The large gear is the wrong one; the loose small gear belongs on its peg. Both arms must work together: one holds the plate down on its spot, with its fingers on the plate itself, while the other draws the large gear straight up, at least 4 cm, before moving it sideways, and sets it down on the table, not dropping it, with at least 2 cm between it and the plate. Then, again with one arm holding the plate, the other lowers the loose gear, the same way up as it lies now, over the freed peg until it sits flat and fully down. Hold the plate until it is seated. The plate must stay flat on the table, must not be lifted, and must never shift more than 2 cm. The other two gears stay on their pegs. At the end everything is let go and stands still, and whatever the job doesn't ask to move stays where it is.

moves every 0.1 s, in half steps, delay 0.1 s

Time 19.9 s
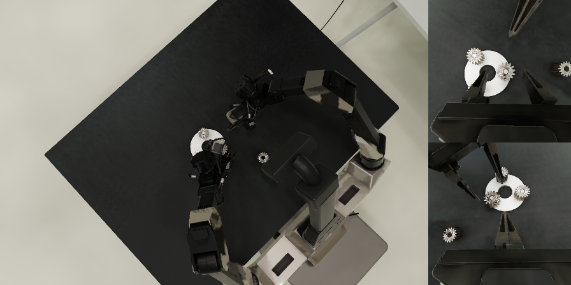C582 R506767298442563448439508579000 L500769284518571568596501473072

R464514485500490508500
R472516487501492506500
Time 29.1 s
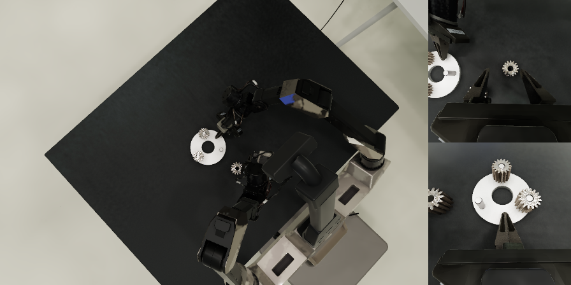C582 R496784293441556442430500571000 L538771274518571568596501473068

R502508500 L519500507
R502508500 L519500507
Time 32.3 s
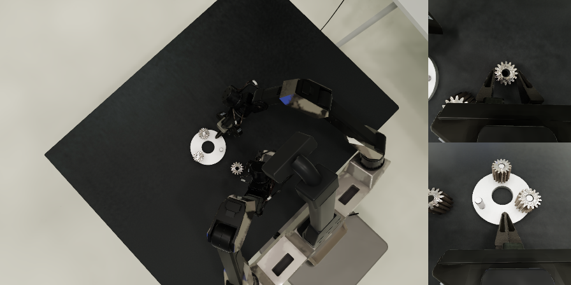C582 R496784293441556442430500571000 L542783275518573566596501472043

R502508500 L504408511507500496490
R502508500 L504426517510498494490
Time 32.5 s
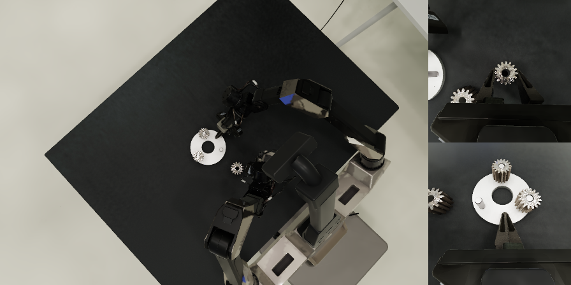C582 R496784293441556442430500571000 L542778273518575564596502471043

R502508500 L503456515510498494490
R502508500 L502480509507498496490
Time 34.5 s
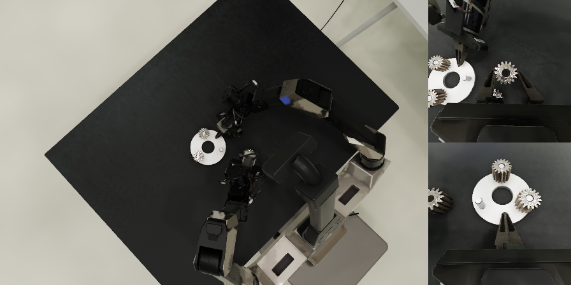C582 R496784293441556442430500571000 L525768278524559577596499471043

R502508500 L422504506515496497490
R502508500 L429508504513496499490
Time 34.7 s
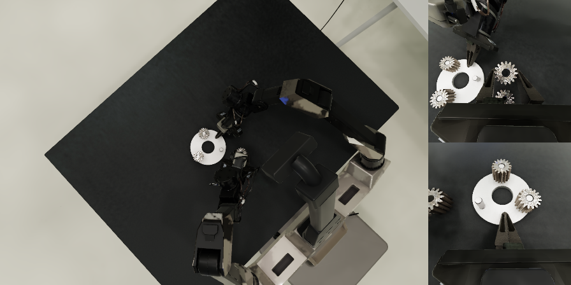C582 R496784293441556442430500571000 L519768279525553581596499471043

R502508500 L448506502508496502490
R502508500 L459510500504498501490
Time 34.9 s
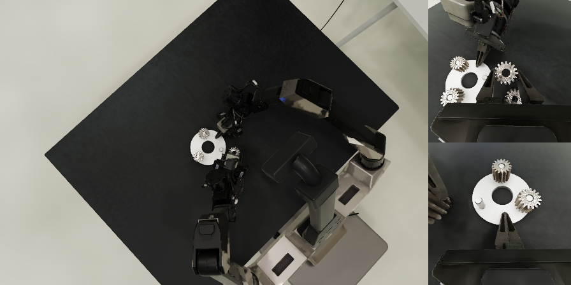C582 R496784293441556442430500571000 L512767280524549584596500473043

R502508500 L465510502
R502508500 L462510503502498500490
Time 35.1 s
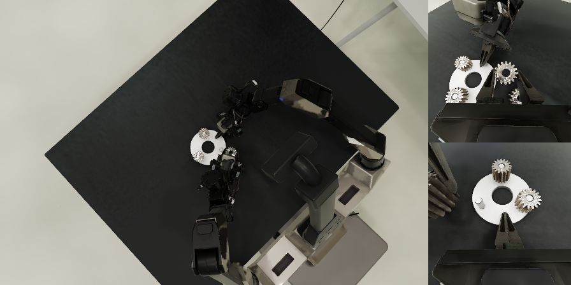C582 R496784293441556442430500571000 L510767280525548584596499472043

R502508500 L468506505
R502508500 L475506502
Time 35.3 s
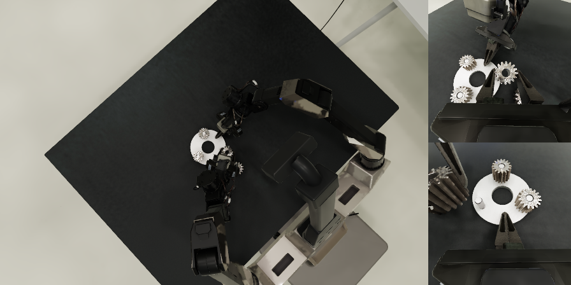C582 R496784293441556442430500571000 L507768281524547585596499473043

R502508500 L479510501
R502508500 L483514502
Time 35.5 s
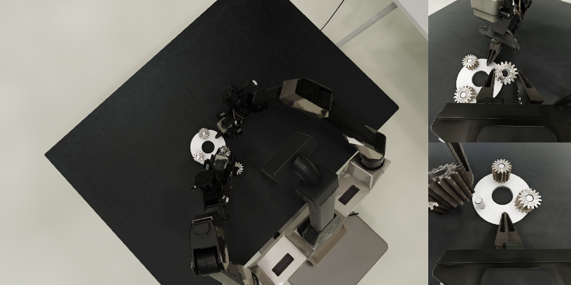C582 R496784293441556442430500571000 L505768281524547585596499473043

R502508500 L483516502
R502508500 L483514502
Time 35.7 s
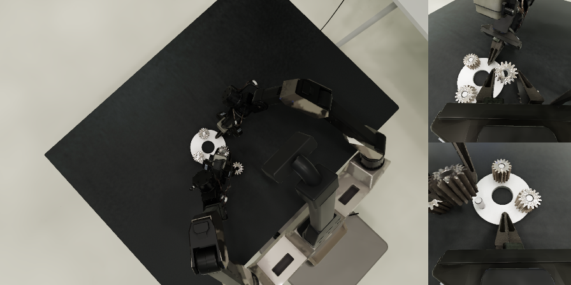C582 R496784293441556442430500571000 L504769281524547585596499473043

R502508500 L485512501
R502508500 L489508502
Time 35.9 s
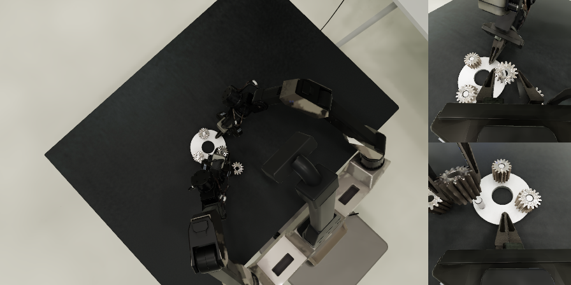C582 R496784293441556442430500571000 L503770281524547585596499473043

R502508500 L494506501
R502508500 L496504501
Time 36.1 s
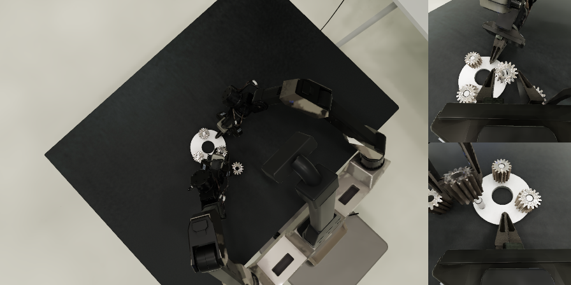C582 R496784293441556442430500571000 L502770281524547585596499473043

R502508500 L496504501
R502508500 L496504501
R502508500 L496504499
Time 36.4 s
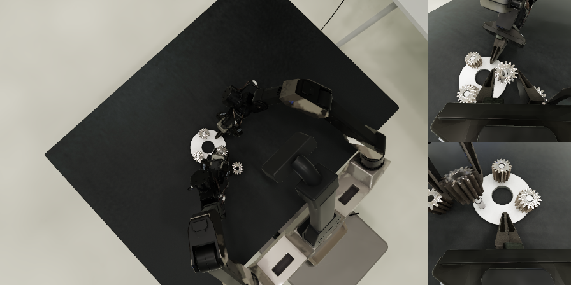C582 R496784293441556442430500571000 L502770281524547585596499473043

R502508500
R502508500
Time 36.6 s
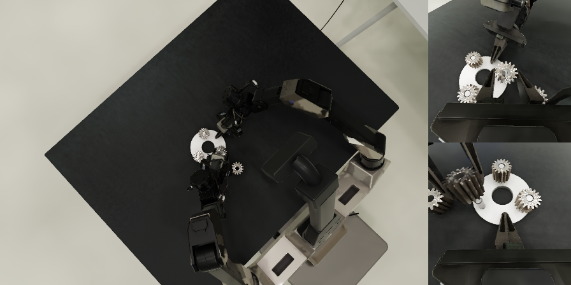C582 R496784293441556442430500571000 L502770281524547585596499473043

R502508500
R502508500
R502508500
R502508500
R502508500
R502508500 L499512498
R502508500 L499522496
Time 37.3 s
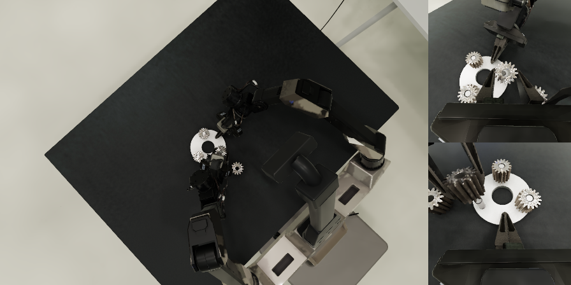C582 R496784293441556442430500571000 L501771281524547585596500473043

R502508500 L499528494
R502508500 L501526496
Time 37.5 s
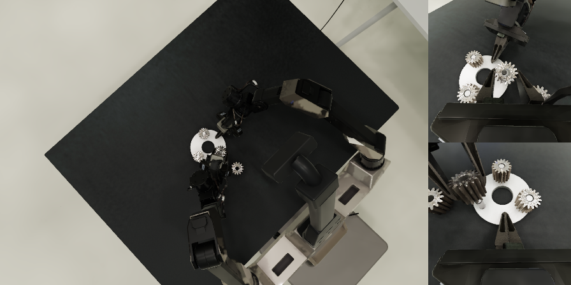C582 R496784293441556442430500571000 L501772281524546585596500473043

R502508500 L501516502
R502508500 L502510507
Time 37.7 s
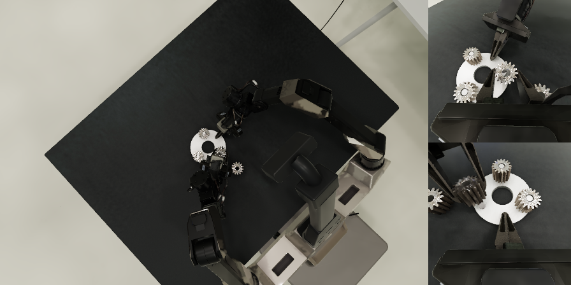C582 R496784293441556442430500571000 L501774281524547585596500473043

R502508500 L504510509493500502490
R502508500 L503510513487500503490
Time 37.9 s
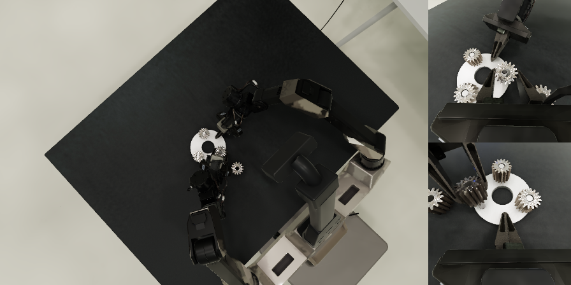C582 R496784293441556442430500571000 L501774282524546585596500473043

R500508500 L504512511474500506490
R502508500 L502514507465500508490
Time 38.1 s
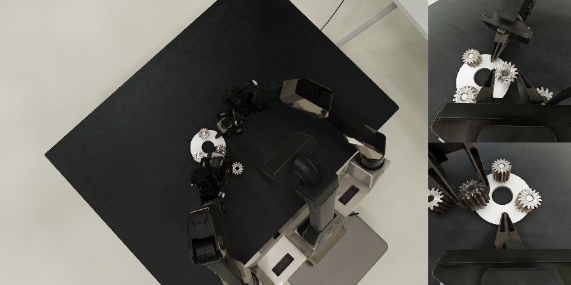C582 R496784294441556442430499571000 L501775283523551583596500473043

R502508500 L501512504465500510490
R502508499 L501512502465500510490
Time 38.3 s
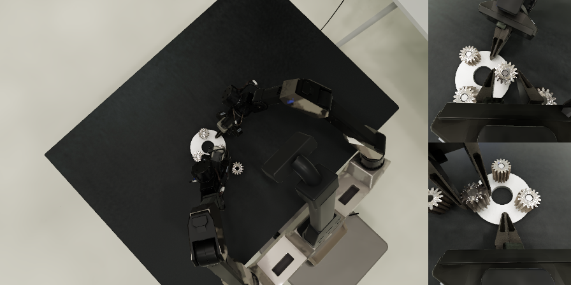C582 R496784294441556443430499571000 L501777284521561576596500473043

R502508499 L500508500478500505490
R502508499 L500504500491500502490
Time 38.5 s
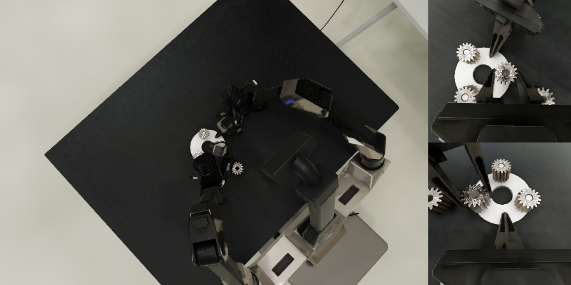C582 R496784294441556443430499571000 L501778284519570569596500473043

R502508499
R502508499
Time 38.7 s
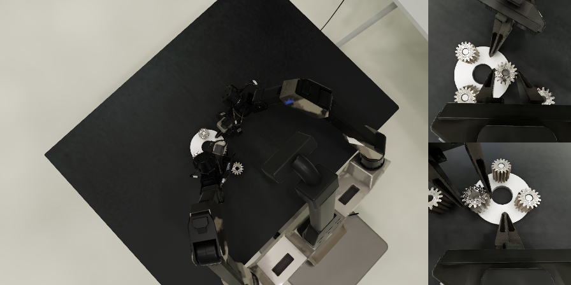C582 R496784294441556443430499571000 L501778284519571568596500473043

R502508499
R502508499
R502508499
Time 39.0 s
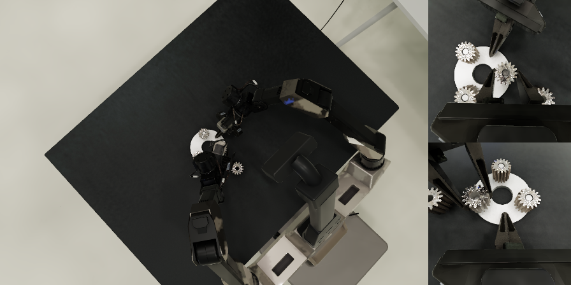C582 R496784294441556443430499571000 L501778284519571568596500473043

R502508499
R502508499
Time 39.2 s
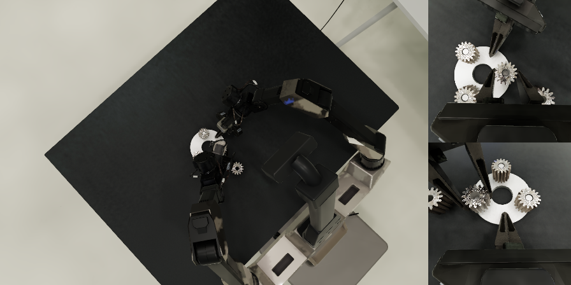C582 R496784294441556443430499571000 L501778284519571568596500473043

R502508499
R502508499
R502508499
R502508499
R502508499 L502506500
R502508499 L500514500
R502508499 L500520498
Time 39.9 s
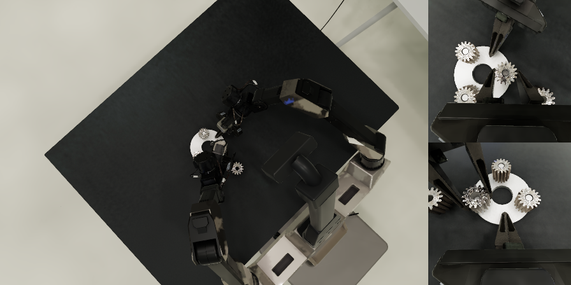C582 R496784294441556443430499571000 L501779284519572567596500473043

R502508499 L502518500
R502508499 L500514500
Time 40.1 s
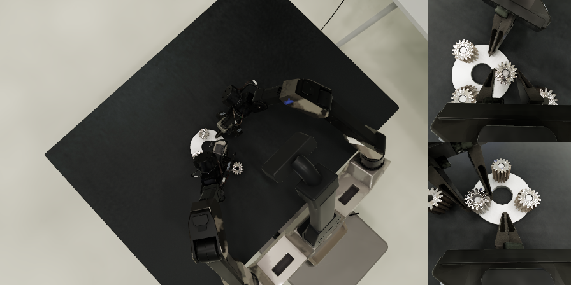C582 R496784294441556443430499571000 L502780284518572567596500473043

R502508499 L500510500
R502508499 L502506499502500499521
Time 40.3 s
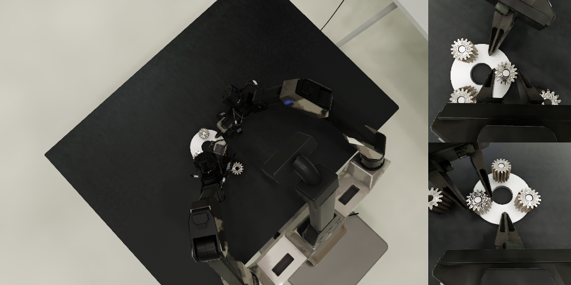C582 R496784294441556443430499571000 L501781284518572567596501473043

R502508499 L500504498502500499521
R502508499 L500504498500502498517
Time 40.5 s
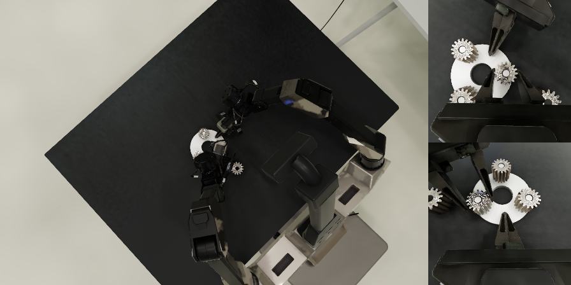C582 R496784294441556443430499571000 L501781284518571568596501473053

R502508499 L503506497
R502508499 L503506497
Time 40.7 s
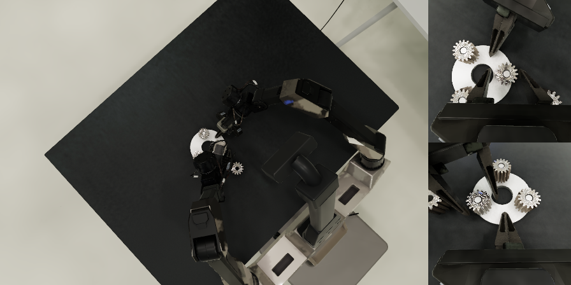C582 R496784294441556443430499571000 L501781284518570569596501473062

R502508499 L503506497
R502508499
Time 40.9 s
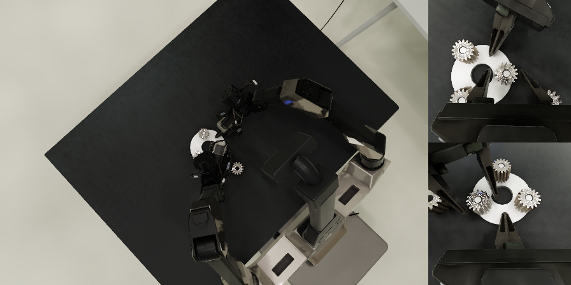C582 R496784294441556443430499571000 L501781284519570568596501473062

R502492499 L499484496
R502476499 L499464496
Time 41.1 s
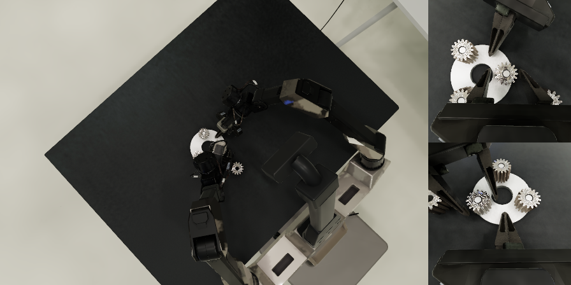C582 R496784294441557443430499571000 L502782284519571568596500473062

R502452499 L496442493
R500430498 L493430494
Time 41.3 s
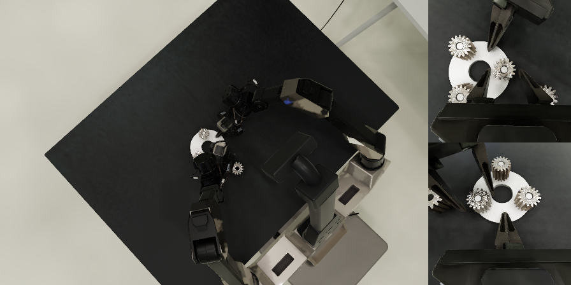C582 R497784295442559444430501572000 L501780282520573566596499472062

R500410502496498509500 L492434482
R496396507496498516500 L492440473
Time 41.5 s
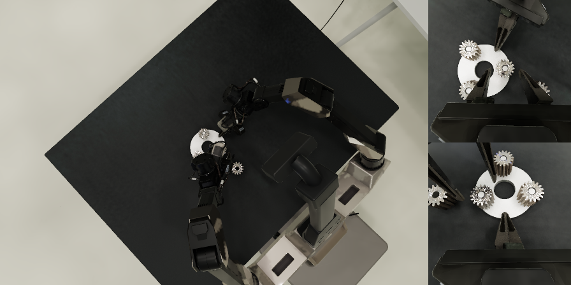C582 R499783295445562444430504572000 L500774281519572567596500472062

R501394513496498516500 L489448467
R505400515496498516500 L490454463
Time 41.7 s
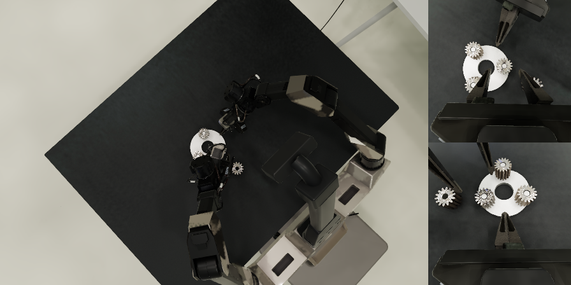C582 R501777297445562444431504572000 L500769278520571567596500472062

R499422506496498516500 L492472475
R490440498496498516500 L496484491
